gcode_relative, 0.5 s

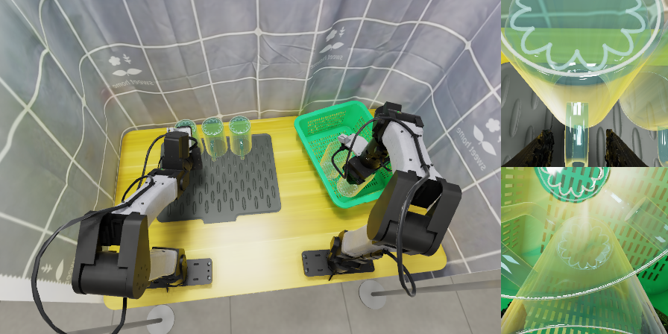R 231 -320 111, -1 -1 -100, 51 -86 0, 74. L 355 196 93, 73 1 -68, 3 -100 1, 36. Camera -93 28 839, 45 -3 -89, -7 -100 0

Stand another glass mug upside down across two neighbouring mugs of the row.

T1 G91 G1 X-12.5 Y12.1 Z51.7 A1.7 B-0.3 C2.2 S60.3
T2 G91 G1 X-33.4 Y-1.9 Z23.5 A-3.5 B3.6 C1.9 S36.0
